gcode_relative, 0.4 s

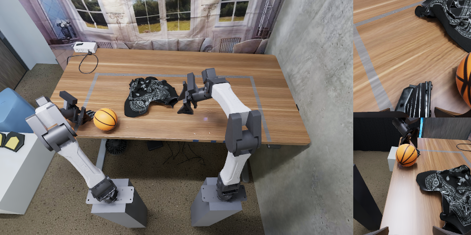R 366 -58 163, 5 90 -44, 100 -3 4, 72. L 403 453 27, 67 -47 -57, -58 -81 -1, 74. Camera -187 -11 887, 56 -3 -83, -2 -100 3

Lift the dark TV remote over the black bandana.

T1 G91 G1 X0.0 Y0.0 Z0.0 A0.0 B0.0 C0.0 S72.5
T2 G91 G1 X1.3 Y3.0 Z-1.5 A0.3 B-0.4 C0.2 S73.9
